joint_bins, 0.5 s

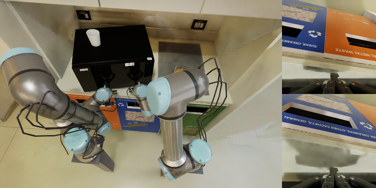R joints 118 -63 131 -194 -99 12, 458 49 30, 58 14 -80, -24 97 0, 1. L joints 41 -88 160 -180 -60 -57, 401 250 36, 56 13 -82, -22 98 0, 0. Camera -187 -8 991, 53 2 -85, 8 -100 3

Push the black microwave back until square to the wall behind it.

127 131 126 127 128 127 0 131 142 126 113 129 131 0
